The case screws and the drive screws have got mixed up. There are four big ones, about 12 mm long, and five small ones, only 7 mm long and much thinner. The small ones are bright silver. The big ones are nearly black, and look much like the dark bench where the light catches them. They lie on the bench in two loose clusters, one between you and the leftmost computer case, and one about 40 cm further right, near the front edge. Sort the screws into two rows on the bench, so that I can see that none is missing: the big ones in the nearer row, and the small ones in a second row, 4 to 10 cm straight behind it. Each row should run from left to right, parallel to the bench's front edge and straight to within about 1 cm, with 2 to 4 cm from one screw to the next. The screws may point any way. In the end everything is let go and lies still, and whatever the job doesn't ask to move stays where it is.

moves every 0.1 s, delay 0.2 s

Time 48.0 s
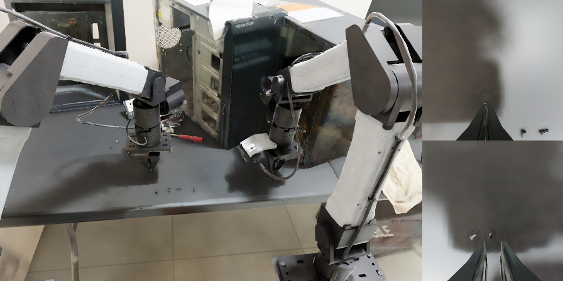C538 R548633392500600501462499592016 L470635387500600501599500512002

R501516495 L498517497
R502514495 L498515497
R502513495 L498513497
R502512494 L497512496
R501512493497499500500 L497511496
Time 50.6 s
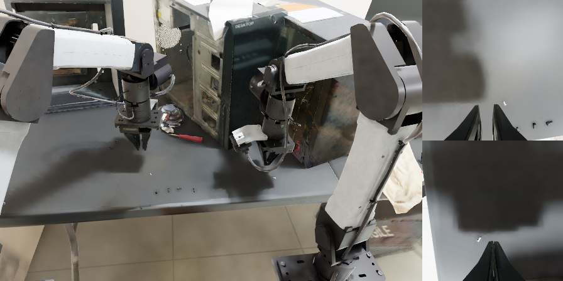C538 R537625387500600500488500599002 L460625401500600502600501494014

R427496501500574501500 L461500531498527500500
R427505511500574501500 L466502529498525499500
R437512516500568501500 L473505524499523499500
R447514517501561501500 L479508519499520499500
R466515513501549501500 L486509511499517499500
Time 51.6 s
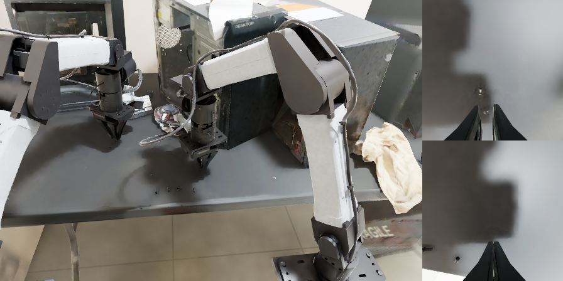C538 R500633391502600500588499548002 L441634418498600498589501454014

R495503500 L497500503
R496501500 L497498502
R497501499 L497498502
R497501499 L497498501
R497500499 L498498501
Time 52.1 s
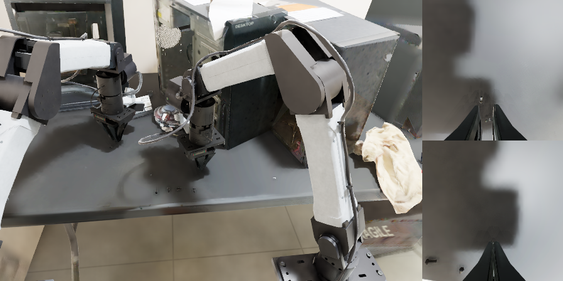C538 R499634392501600501589499545002 L441636418498600499588501452014

R498500499 L500498501
L502498500
L503498500
L502498500
L502498500
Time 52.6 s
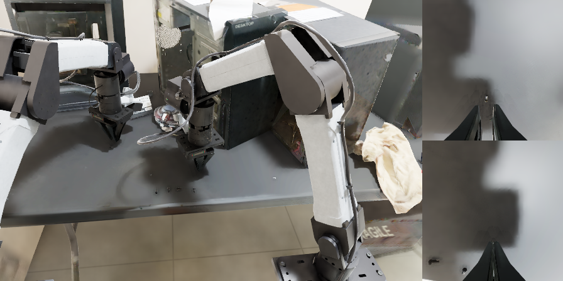C538 R499634391500600501589500545002 L440636418499600499588500453014

L501498500
L501498501
L500498501
L500498500
L500498501
L500498501
L500498501
L500498501
L500498500
L500498501
hold
L500498500
hold
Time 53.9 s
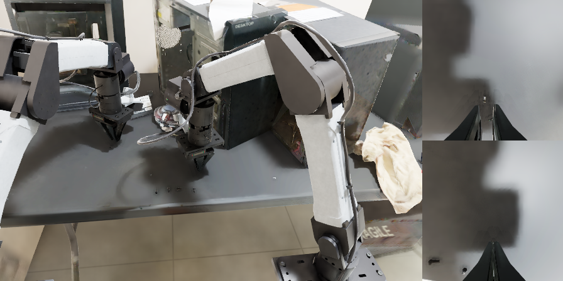C538 R499634391500600500589500545002 L440635419500600499588500453014

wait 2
L499500500
L498501501
R500503500 L498503501
R500506500 L498506501
R500507501 L498508501
R499508501 L498510501
R499507502 L498512501
R498507502 L498513500
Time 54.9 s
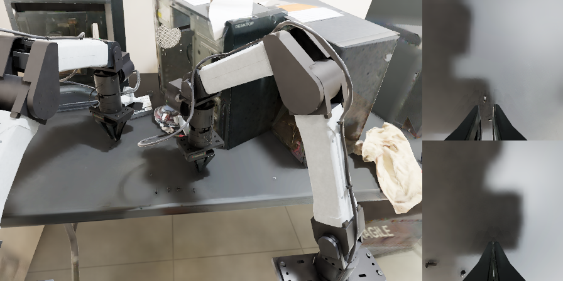C538 R499636391501600500589499545002 L440635419500600499588500452014

R498506502 L498513500
R498506502 L498513500
R499504502 L498512500
R499503501 L498511500
R500503501 L498510499
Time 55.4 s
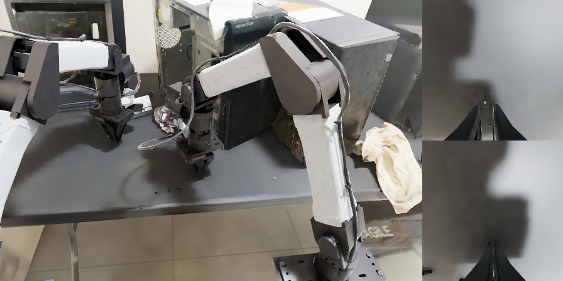C538 R499638391501600500589499545002 L440637419500600500588500452014

R499503501 L498510499
R500503501 L498509499
R499503500 L498508500
R500503501 L498506500
R499503500 L498506499
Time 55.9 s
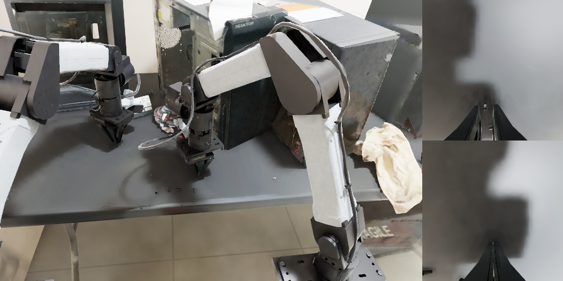C538 R499638391501600500589499545002 L440638419500600500588500452014

R499503501 L499505499
R499503500 L500503499
R500503501
R500503501
R500503501
R499503500
R499503500
R499503500500500500514 L500501500500500500495
R500502501500500500512 L500501499500500500495
R499502500500500501507 L500501500500500501495
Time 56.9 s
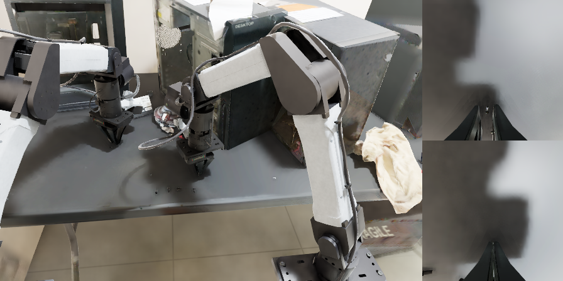C538 R499638391501600500589499545006 L440639419500600499588500453012

R497502499 L500501499500500501495
R496495500 L500501499500500501495
R495488501
R495479501 L500494500
R494470502 L501487501
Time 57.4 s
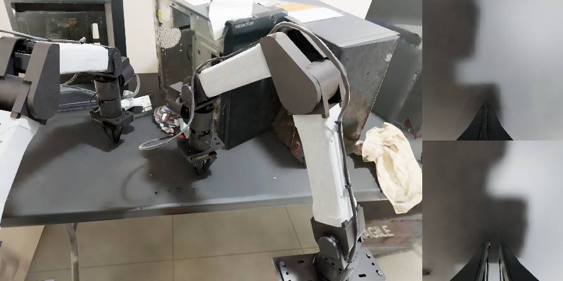C538 R500638392502600501590498545013 L440639419500600500588500453002

R503461500500496501500 L501478502500500500507
R513456497501492501500 L501468501
R534456492501487501500 L509459494501494500500
R549456491501483502500 L517455487501489500500
R566465489501481501500 L533457472501482500500
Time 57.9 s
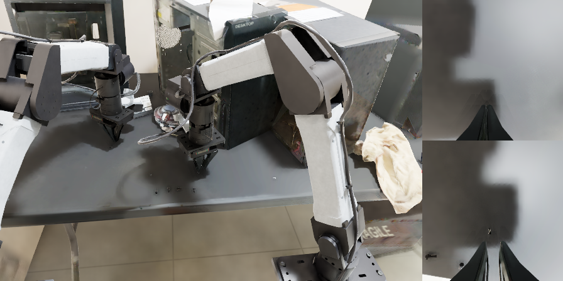C538 R501631391501600500587499550013 L440636420500600498588499453002

R572474490501478501500 L550455463503478500500
R570484491501476501500 L563456454505474500500
R567489495501475501500 L568462453507471499500
R558495500502475502500 L563475457507469499500
R552499503502475502500 L557484463507468498500
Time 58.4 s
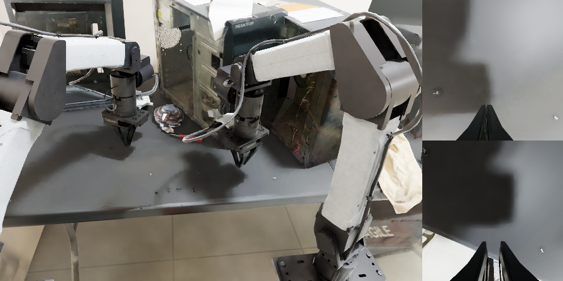C538 R530624386501600498576500565013 L457630403497600494596501472002

R540503505503477502500 L547492473507470498500
R531505506504478502500 L539495479508472497500
R518506507505482502500 L528495489508477496500
R510507507505485502500 L520494496508481496500
R504506507505489502500 L514492504508487495500
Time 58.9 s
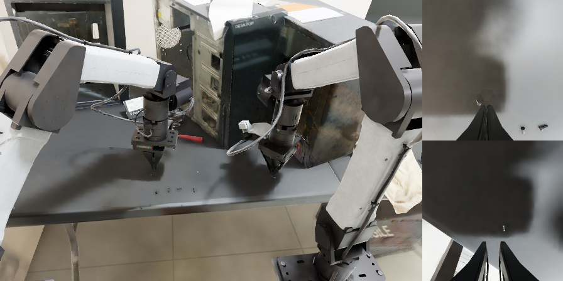C538 R548629384501600496561503579013 L474636387495600493600505500002

R501507507504493502500 L510492506508491495500
R500504506504496501500 L508489506506495496500
R500500505503498501500 L508487505506497496500
R500497504 L508487505505498497500
R500496503 L507486504505498497500
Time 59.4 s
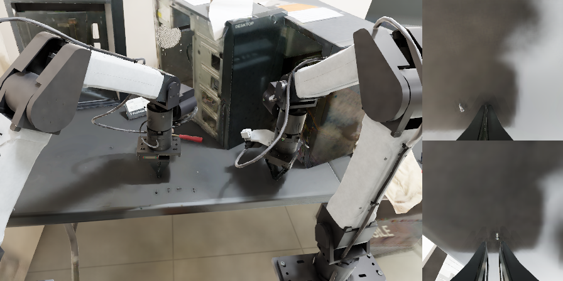C538 R549633386500600499554501584013 L475639387496600495599504511002

R501496502 L507487504505499497500
R501496501 L507487504505499497500
R501496501 L507487504504500497500
R501496501 L505487503504500498500
R500496501 L502488501
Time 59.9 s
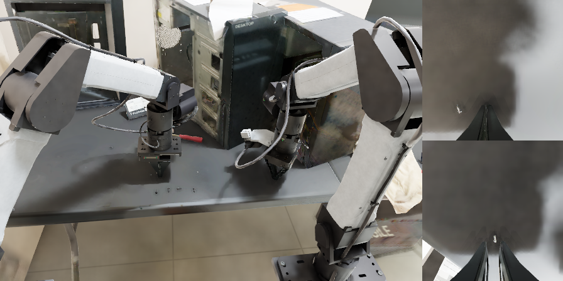C538 R549633386500600500554500584013 L477639388498600498599502512002

R500496501 L500490501
R499496501 L499495500
R499496501 L498499499
R499496502 L498500499
R499496502 L498500499
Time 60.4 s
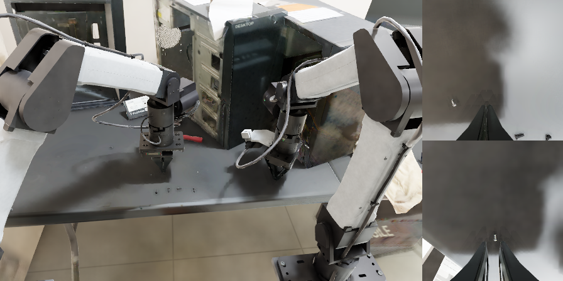C538 R549633386500600499553501585013 L478636389500600501599500512002

R499497502
R499499502
hold
hold
hold
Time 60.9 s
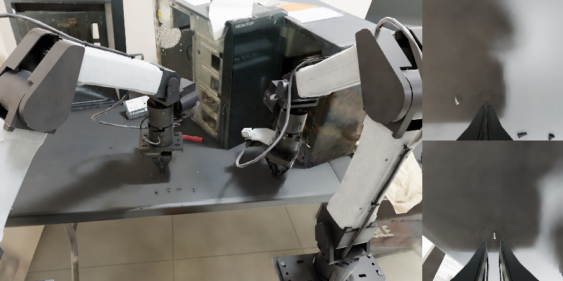C538 R549632386500600500553500585013 L477635388499600500599501512002

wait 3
R501501500
hold
R501504499 L500505500
R501506499 L500508500
R501508499 L500510500
R502510498 L500512500
R502512497 L499513499
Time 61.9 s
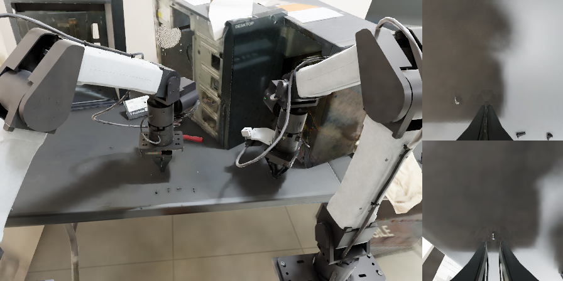C538 R549632387499600501553499585013 L477635389499600501599500512002

R503514495 L498515498
R503515493497500499500 L497517497
R503515493497500499500 L497518496
R503514492496500499500 L497516496
R503512493496500499500 L497515496
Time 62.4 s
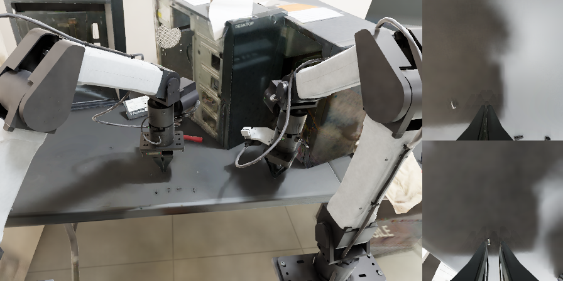C538 R549634388499600503554498584013 L478636389500600502599499512002

R503511492496500499500 L497515496
R503510492497500499500 L497514496497500501500
R503510493497500499500 L497515496497500501500
R503509493497500499500 L497513496497500501500
R502506496 L498508497
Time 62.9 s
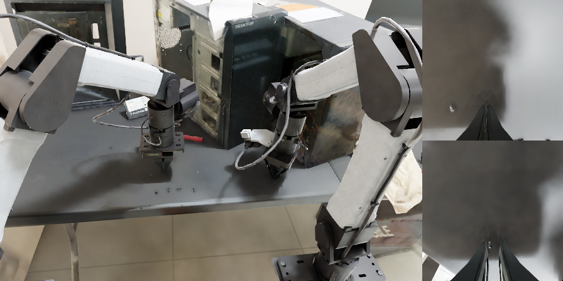C538 R549635387499600502554499584013 L478638389500600502599500512002

R501503498 L499503499
R501503498 L499503499
R501502498499500500495 L499503499499500500514
R501502498499500500495 L499503499499500500512
R501502497499499500495 L500502499499500500508
R500502496498499500495 L502502499
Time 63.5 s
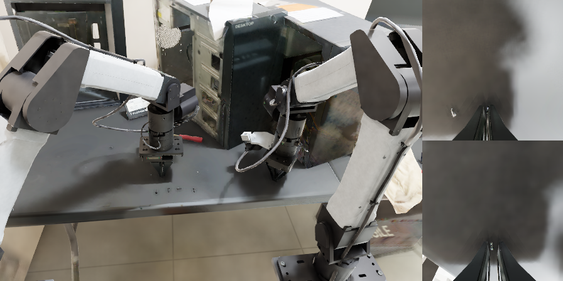C538 R549636387499600502554499584008 L476639388497600500599503512014

R500501495498499500495 L503495501
R499501495 L504488502
R499494496 L505479503
R499487498 L504470502
R499478498498500500507 L497464503500491499500
